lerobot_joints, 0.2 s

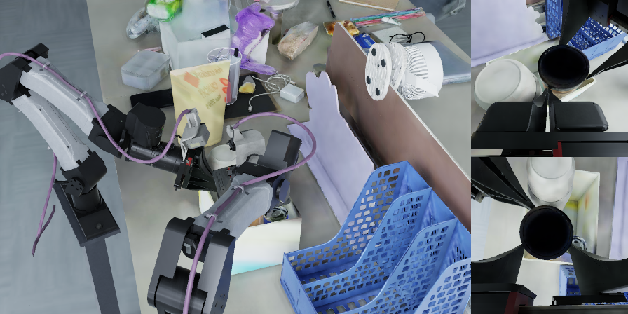R joints 37 85 69 -33 -34 -33, 251 -19 176, 9 77 -63, 99 -12 0, 85. L joints -54 57 27 13 -16 -4, 232 63 165, 76 -58 -28, -61 -79 -1, 0. Camera -184 -772 1034, 37 67 -65, 88 -48 0
{"right_j1.pos": 37.3, "right_j2.pos": 85.2, "right_j3.pos": 69.3, "right_j4.pos": -33.0, "right_j5.pos": -34.2, "right_j6.pos": -33.0, "right_grip.pos": 98, "left_j1.pos": -54.4, "left_j2.pos": 56.6, "left_j3.pos": 27.4, "left_j4.pos": 12.6, "left_j5.pos": -16.2, "left_j6.pos": -4.4, "left_grip.pos": 0}

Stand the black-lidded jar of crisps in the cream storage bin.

{"right_j1.pos": 39.8, "right_j2.pos": 85.5, "right_j3.pos": 68.1, "right_j4.pos": -32.9, "right_j5.pos": -38.8, "right_j6.pos": -33.4, "right_grip.pos": 92, "left_j1.pos": -56.2, "left_j2.pos": 57.9, "left_j3.pos": 28.2, "left_j4.pos": 14.3, "left_j5.pos": -13.1, "left_j6.pos": -7.4, "left_grip.pos": 0}
